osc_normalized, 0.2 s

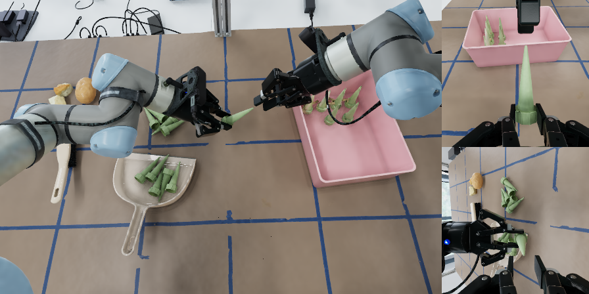R 542 -93 238, -1 73 -69, 1 -69 -73, 32. L 542 -5 158, 1 -73 -69, -100 -1 0, 31. Camera 177 -14 797, 42 3 -91, -2 -100 -5

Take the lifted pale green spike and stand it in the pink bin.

[-0.001, 0.100, -0.097, 0.000, 0.000, 0.000, 0.27, 0.000, 0.000, 0.000, 0.000, 0.000, 0.000, 1.00]
